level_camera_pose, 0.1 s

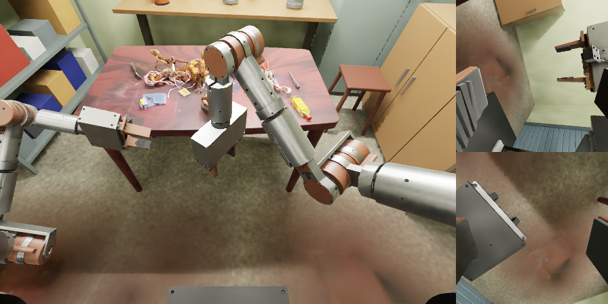R -17 474 336, -1 100 0, 60 0 80, 72. L -231 457 400, 95 32 1, 31 -92 -25, 72. Base. Head 0 52. Camera 660, 0 79 61, 100 0 0
R496618334499600500560500580072 L442614350595532501531408475072 B500500500 E500500

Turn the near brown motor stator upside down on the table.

L442614350595532501531409475072 B510503499 E500499
